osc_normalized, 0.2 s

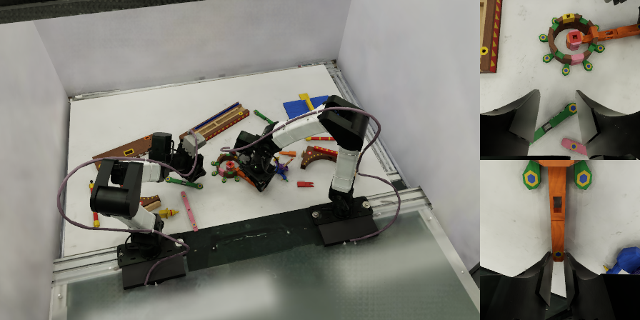R 156 -80 21, 18 13 -97, 61 -79 0, 14. L 244 116 71, 39 -77 -51, -89 -45 0, 50. Camera -595 162 1148, 61 -14 -78, -22 -98 0

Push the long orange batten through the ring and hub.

[0.021, 0.016, 0.001, 0.000, 0.000, 0.000, 0.73, 0.000, 0.000, 0.000, 0.000, 0.000, 0.000, -0.17]
